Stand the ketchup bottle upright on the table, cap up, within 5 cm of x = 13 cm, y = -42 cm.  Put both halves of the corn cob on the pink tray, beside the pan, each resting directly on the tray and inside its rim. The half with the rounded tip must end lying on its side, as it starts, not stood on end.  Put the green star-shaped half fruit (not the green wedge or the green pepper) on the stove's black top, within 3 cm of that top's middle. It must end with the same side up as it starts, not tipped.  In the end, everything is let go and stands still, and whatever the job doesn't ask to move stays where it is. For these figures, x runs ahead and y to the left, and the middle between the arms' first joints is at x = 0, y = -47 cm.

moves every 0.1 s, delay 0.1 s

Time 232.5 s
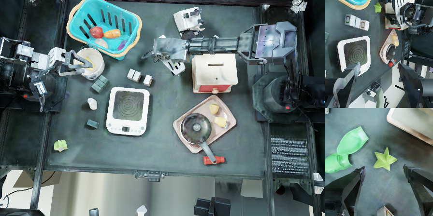C577 R513725351527594518553501415061 L442676322578562496562422496063

R507516499499509497500
R506516499500505497500
R506516499500503497500
R506516499499502497500
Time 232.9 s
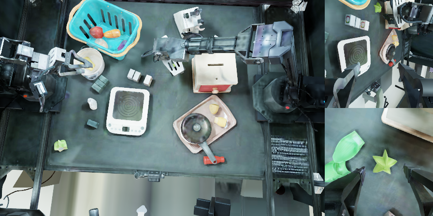C577 R514728352529594515544501410061 L442676322578562496562422496063

R506514499499502497500
R506513499499501497500
R506511499500500497500
R506510499
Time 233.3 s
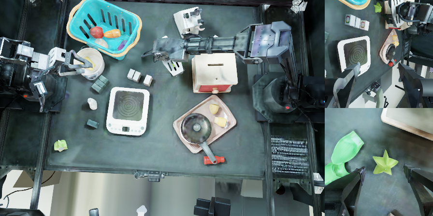C577 R514730352529594515543501410061 L442676322578562496562422496063

R507510499499500497500
R507510498499500497500
R506509498499500497500
R507509498499500497500
R506509498499500497500
R506509498500500497500
R506510498500500497500
R506509498499500497500
R506509498499500497500
R506509498499500497500
R506509498499500497500
R506509498499500497500
R506509499500500497500
R506509499500500497500
R506509499500499497500
R506509498499499497500
R506509498499500497500
R506509498499500497500
R506509498499499496500
R506509498499499496500
R506509498500500497500
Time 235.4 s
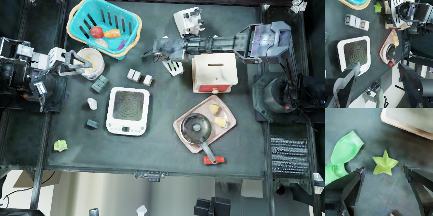C577 R514730352530594514542501409061 L442676322578562496562422496063

R505508499
R505508499
R505508498
R506508498499500497500
